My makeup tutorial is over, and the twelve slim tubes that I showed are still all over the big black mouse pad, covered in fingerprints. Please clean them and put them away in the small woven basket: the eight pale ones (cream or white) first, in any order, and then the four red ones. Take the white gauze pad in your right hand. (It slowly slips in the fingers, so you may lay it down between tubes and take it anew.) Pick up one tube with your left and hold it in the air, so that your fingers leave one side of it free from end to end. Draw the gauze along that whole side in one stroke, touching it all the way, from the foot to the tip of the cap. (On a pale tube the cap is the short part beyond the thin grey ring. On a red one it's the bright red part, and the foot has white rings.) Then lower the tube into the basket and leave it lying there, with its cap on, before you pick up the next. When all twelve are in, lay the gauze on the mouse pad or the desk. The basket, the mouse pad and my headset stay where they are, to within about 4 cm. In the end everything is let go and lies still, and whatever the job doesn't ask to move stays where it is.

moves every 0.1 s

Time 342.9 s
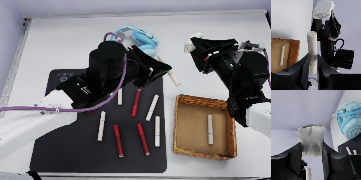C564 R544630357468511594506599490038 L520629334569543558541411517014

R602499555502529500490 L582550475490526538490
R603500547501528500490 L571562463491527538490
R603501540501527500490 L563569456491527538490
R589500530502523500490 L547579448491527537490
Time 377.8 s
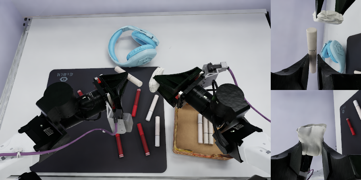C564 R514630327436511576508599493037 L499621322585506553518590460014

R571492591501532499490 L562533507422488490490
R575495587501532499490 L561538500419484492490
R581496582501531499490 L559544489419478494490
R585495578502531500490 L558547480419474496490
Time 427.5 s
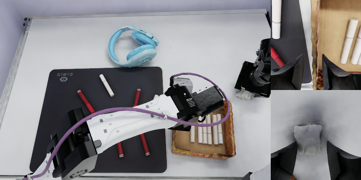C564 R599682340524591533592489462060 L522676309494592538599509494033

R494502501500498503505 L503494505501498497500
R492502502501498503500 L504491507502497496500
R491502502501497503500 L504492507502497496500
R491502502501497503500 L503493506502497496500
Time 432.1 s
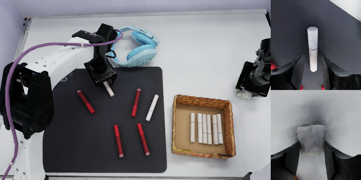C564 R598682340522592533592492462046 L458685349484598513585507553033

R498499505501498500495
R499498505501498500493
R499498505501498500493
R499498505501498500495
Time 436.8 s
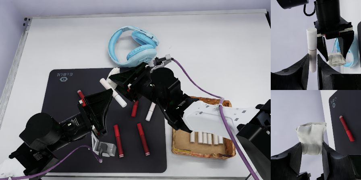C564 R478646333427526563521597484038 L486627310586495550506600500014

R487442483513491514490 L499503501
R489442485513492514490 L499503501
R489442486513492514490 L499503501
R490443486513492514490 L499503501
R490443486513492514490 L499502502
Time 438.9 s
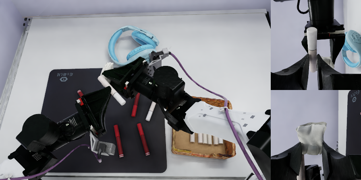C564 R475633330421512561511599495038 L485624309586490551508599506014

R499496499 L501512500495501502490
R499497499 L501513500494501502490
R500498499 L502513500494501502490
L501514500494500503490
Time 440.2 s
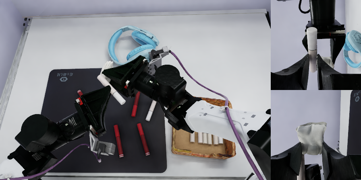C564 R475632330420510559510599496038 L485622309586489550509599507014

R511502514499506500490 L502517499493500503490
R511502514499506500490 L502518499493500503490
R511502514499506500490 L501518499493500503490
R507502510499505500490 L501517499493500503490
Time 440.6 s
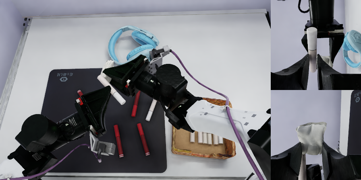C564 R476629332420507560507600498038 L485625310586492551507600503014

R502503504499503499490 L501516499493500503490
R496518494496501495490 L502500498
R493537492491500490490 L502480498507500496490
R492549493488500487490 L502474498510501494490
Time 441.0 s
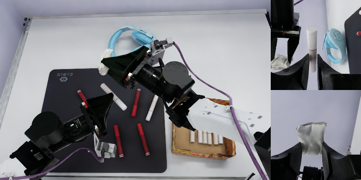C564 R476618331420493560497600507038 L485635310585505552500600491014

R494553496487500486490 L501474499510501494490
R496554499487501486490 L500474500510500494490
R498554501487502485490 L500479500508500495490
R498554501487502485490 L500485500506500497490
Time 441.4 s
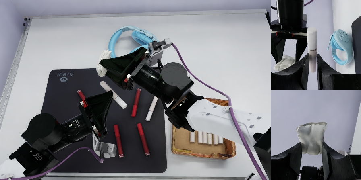C564 R475618330420493559497600507038 L485631310585499552504600496014

R498554501487502485490 L500491500504500499490
R498554501487502485490 L501496500
R498554501487502485490
R499552502488502486490
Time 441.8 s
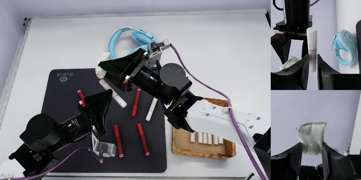C564 R474619329419495558498600506038 L485628310585496552506600499014

R501549503489502487490
R501544503490502488490
R501534503492502490490
R501524502494501493490
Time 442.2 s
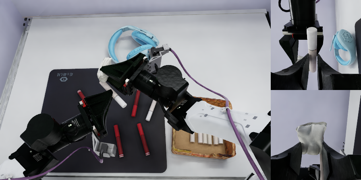C564 R475626330420503560504600500038 L485629310585497552505600498014

R501521501495500494490 L500498500
R500518499496500495490 L500496500
R500515499496499496490 L500494500
R500513499497499496490 L500493501503500498490
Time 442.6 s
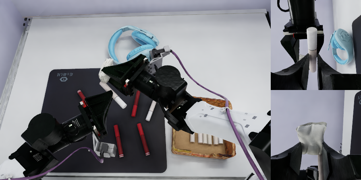C564 R475630331422508562508600497037 L485630310585499552503600497014

R499509497498498498490 L500492501503500498490
R498500496 L501493500502501498490
R497491495502497503490 L501496499
R496487495503497503490 L501498499
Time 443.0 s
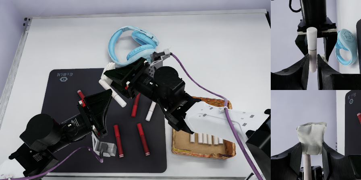C564 R476635331423514562512599493037 L485628310585495552506600500014

R496486496503497504490
R497486496503497504490 L501504499
R497486497503498504490 L501505499
R497487497503498503490 L501505499
R497487497503498503490 L501505499
R497487497503498503490 L501505499
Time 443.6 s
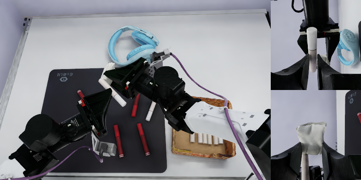C564 R476635331422514562512599493037 L485627310585494552506600501014

R501487502503499503490 L501505500
R505488507502501503490 L501505499
R508488510502502503490 L501505500
R511489513502503503490 L501505500
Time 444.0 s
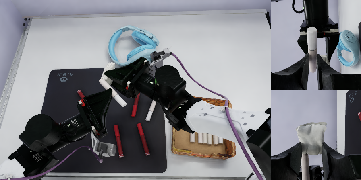C564 R476634331421513560512599494037 L485627309586494551506600501014

R510489513502504503490 L499505502
R510490513502505502490 L498505503
R509491513502506502490 L497504504
R509492513501506502490 L497502504
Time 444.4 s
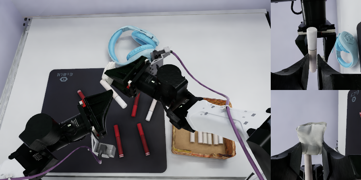C564 R477633331420512559511599495037 L486628309587495550506600500014

R508492513501506501490 L497502504
R508493513501506501490 L497502504
R507494512501506501490 L497500504
R507494511501506501490 L497499505
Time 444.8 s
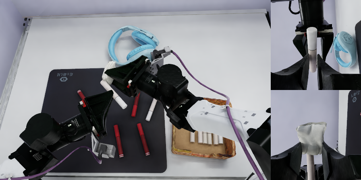C564 R477633331420511559510599495037 L486629309587496550505600499014

R506494510501505501490 L497499504
R505495508500504501490 L497498504
R503495506500504501490 L498497503
R502496504 L498496502
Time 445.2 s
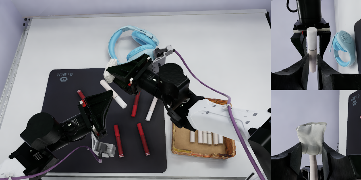C564 R478632333422510562510599496037 L485629310586497550505600498014

R497497498500501500490 L499496501
R493500493499498500490 L499496501
R490501489499497500490 L500497500
R489503487499496500490 L500497500
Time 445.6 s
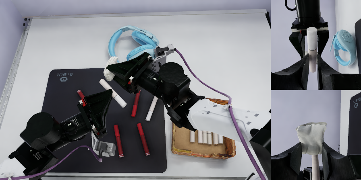C564 R478631333423509563509600497037 L485629310586497551505600498014

R489504486499496499490 L500498499
R490504487499496499490 L500498499
R493504490499497499490 L500498499
R494504492499497499490 L500498499
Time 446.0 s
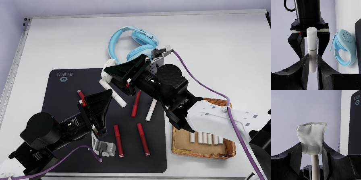C564 R476631332422509562509600497037 L485629310586497551505600498014

R494504492499497499490 L500498499
R495504492499497499490 L500498499
R495504493499497499490 L500498499
R494504492499497499490
R495504493
R496504494
R497503495
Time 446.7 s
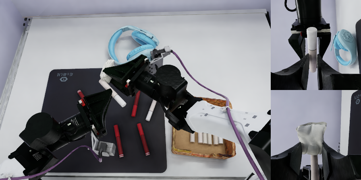C564 R476631331422509561509600497037 L485628310586496552505600499014

R497504496
R498504497
R498504497
R498504497
R498503497
R498503497
R498503497
R498503497
R498503497
R498502497
R498502497
R498502498
R499502498
R499502498
R499502498
R499501498
R504501491
R510501485
R518501477
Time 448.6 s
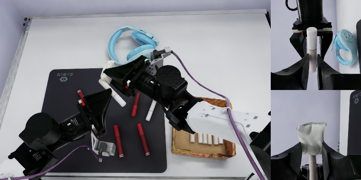C564 R477631330422510561510599496037 L485628310586496552506600499014

R525501469
R527500467
R527501467
R526501468 L499501502
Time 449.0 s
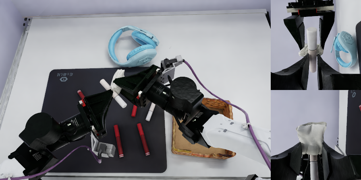C564 R485630321422510561510599496037 L486628309587496550506600499014

R526503468 L498501503
R526504468 L498501503
R527506468 L497501504
R526507469 L495502506500496500490
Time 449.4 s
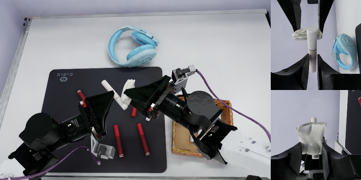C564 R492629312421508561508600498037 L487628308588495547506600499014

R525508471 L495502507500495500490
R525509490498502499490 L495502507500495501490
R528510510498508498490 L496504505499497501490
R540509550498520498490 L508502506489500498490
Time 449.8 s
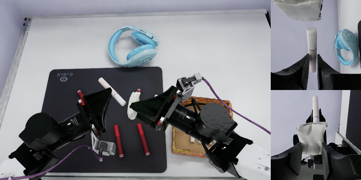C564 R495627303417507555507600499037 L485627310585495552506600500014

R552509576497529498490 L519501510479502495490
R562506591498533499490 L536499516462502490490
R565501595499534499490 L548497518449502485490
R569493592501533500490 L560503514435499482490
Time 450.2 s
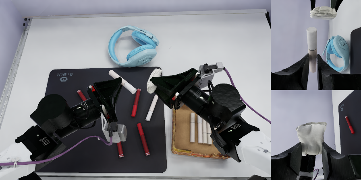C564 R511631326435513575510599492037 L494623319584502554515595472014

R573488587503532501490 L564513510426496482490
R579490582503532501490 L568523502420491483490
R584492578503531501490 L568529493417488485490
R590493572504531501490 L568534483416483487490
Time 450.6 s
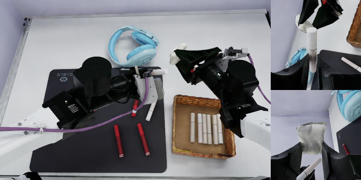C564 R531631348455514588508599488037 L516623327582523552533555423014

R594491568505531501490 L567535476417479489490
R599491561505530500490 L566538468418473492490
R602492556505530500490 L565541461420469495490
R604493548505529500490 L561547456423464499490
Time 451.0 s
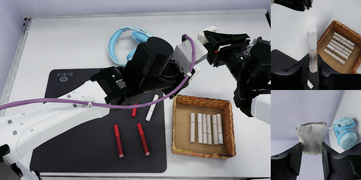C564 R555632364477515596505599486037 L538633326575550544555491417014

R604495542505529499490 L557552452425460502490
R591496531505525499490 L549564450431457507490
R580495524505522499490 L542573449436455511490
R567494517505519499490 L525580454448461515490
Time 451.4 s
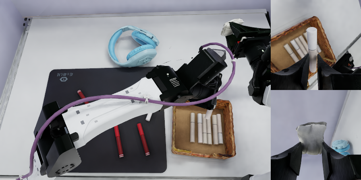C564 R576634372493515599503599485037 L556653317558575531579455459014

R562493514505518499490 L513581459458467517490
R551492510505515499490 L498569469471477517490
R542491507505513499490 L494554477480485514490
R534491504505511499490 L492534484487491510490
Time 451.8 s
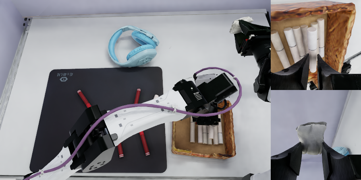C564 R582634374498515599502599485037 L556678309539590520592462490014

R531491504505511499490 L494520486491495507490
R531491504505511499490 L496508487494498504490
R531491504505511499490 L498502487495499503490
R527493503504510499490 L497501487496500502490
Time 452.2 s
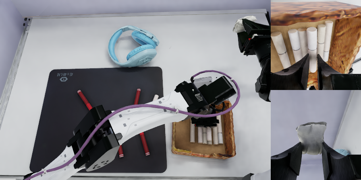C564 R586633374501512599502599488037 L555681309536591519593464494014

R520494502503508499490 L497501487496500503490
R510496502502505500490 L497501487496501503490
R504498501 L497501486495501503490
L498501488496501502490
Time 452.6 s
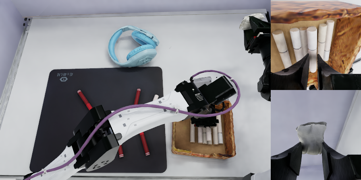C564 R590631374507510599502599490037 L554681309535592518594465495014

L499502490496501501490
R499502500 L499503492497501501490
R499502500 L500502494
R498502500 L500502497
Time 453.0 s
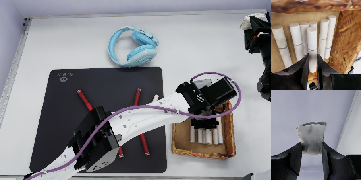C564 R590631374507509599502600490037 L554681307534593516594467496014

R499502500
R499502500
R499502500 L501498501
R499502500 L501497502
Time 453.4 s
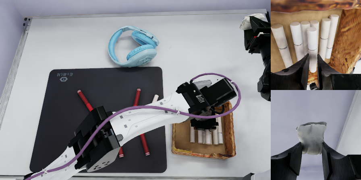C564 R590632374507510599502599490037 L554682306533593515594467496014

R498502499 L501497502
R499502499 L501497501
R499501499 L501498501
R499502499 L501498501
R499501499 L501498501
R499501500 L501498501
L501498501
L501498501
L501498500
L501498501
L501498501
L501498501
L501498500
L501498501501500499521
L501498501501500499521
L500499501500500500519
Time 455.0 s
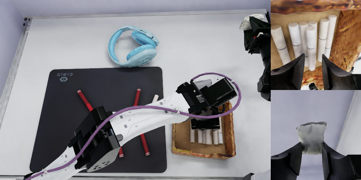C564 R590632374507510599502599490037 L554682306534593516594466496033

hold
hold
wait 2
L500488500501500499500
L500478500502500497500
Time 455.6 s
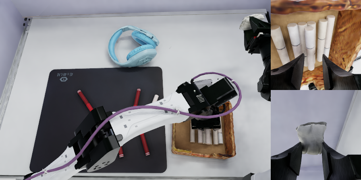C564 R590632374507510599502599490037 L555681306535592516594465495033

L496452505505501493500
L491427509508501490500
L470414522513504493500
L449415533517506498500
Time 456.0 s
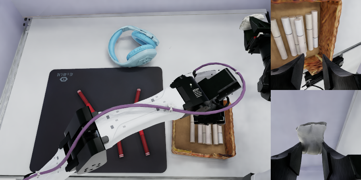C564 R590632374507510599502599490037 L554663308544588521590457490033

L424440544518507508500
L408468550518507518500
L400499545514509526500
L399516537511512531500
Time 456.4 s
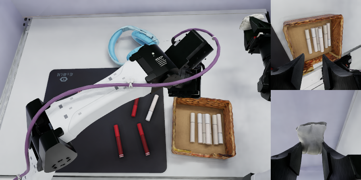C564 R590632374507510599502599490037 L532647324538586533592467480034

L414544525503513534500
L429562518497512534500
L451579507491510530500
L465597500486508529500
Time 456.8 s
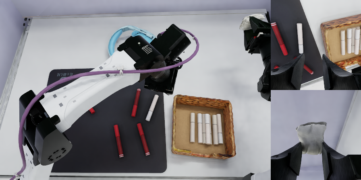C564 R590632374507510599502599490038 L515658331519593532595490471034

L472593495485505525500
L476575493488503520500
L479543495493501513500
L483521498497501508500
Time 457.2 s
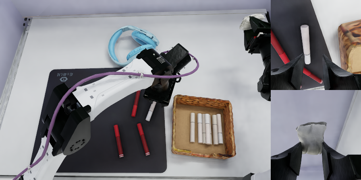C564 R590632374507510599502599490038 L512678329506598521595501468034

L485514499498500506500
L485514499498500506500
L485514499498500506500
L485514499497500506500
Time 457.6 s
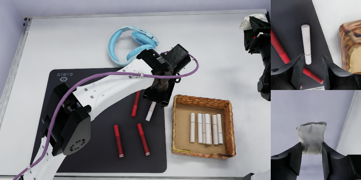C564 R590632374507510599502599490038 L511678329504598521595503468034

L487512499498500505500
L490509500498500504500
L493508499498500503500
L498505499
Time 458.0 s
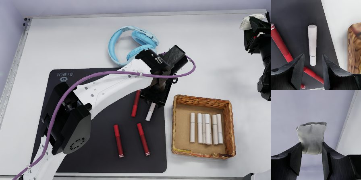C564 R590632374507510599502599490038 L508680329501598520595505468034

L499503498
L500502498
hold
hold
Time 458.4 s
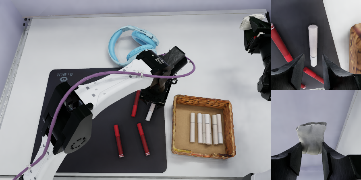C564 R590632374507510599502599490038 L508681329500598519594506468034

hold
hold
L502499500
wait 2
L502499500
L502499500
L501499500
L502499500
L502499500
L501499500
L502505501
L502511501
L501514501
L501516501
L500514500
L501510500
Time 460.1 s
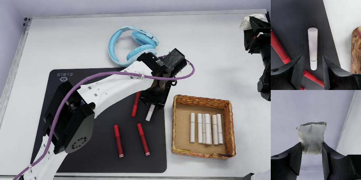C564 R590632374507510599502599490038 L508684329500598519594506468034

L501507500
L501506500
L500506500
L500506499
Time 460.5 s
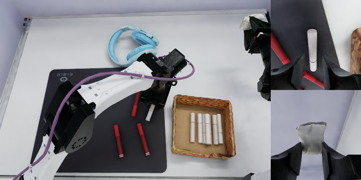C564 R590632374507510599502599490038 L508685329500598519595506468034

L500505499
L500504500
hold
hold
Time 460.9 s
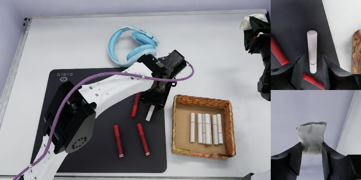C564 R590632374507510599502599490038 L508686329501598520595506468034

hold
hold
hold
R489500500500498500490 L499500499500500501466
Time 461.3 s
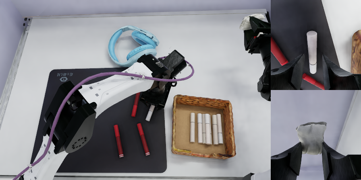C564 R590632374507510599502599490038 L508686329501598520595506468028

R478500501500495500490 L499500499500500501466
R453500501500490500490 L499500499500500500478
R429500501500484500490 L499500499500500500487
R413500497500480500490 L501488501502499497487
